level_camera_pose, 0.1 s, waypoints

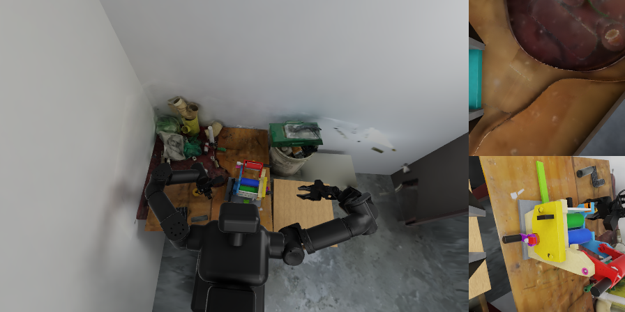R 423 1202 388, -75 63 22, 28 0 96, 37. L -158 1404 441, 0 100 0, 46 0 -89, 60. Camera 1424, 2 88 47, 100 -2 0
R606800347425563522528500596037 L460851360500600500546500411060

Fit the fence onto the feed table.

R606800347426563522529500596036 L460851360500600499546500411043
